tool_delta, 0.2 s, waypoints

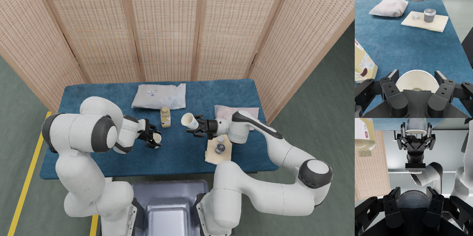R 69 1006 560, -98 -17 -5, 5 0 -100, 51. L -92 1137 542, 75 66 4, 6 -2 -100, 68. Camera 1225, 1 86 52, 100 -1 0

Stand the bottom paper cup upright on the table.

R500500500500500500499 L494493513500499503499
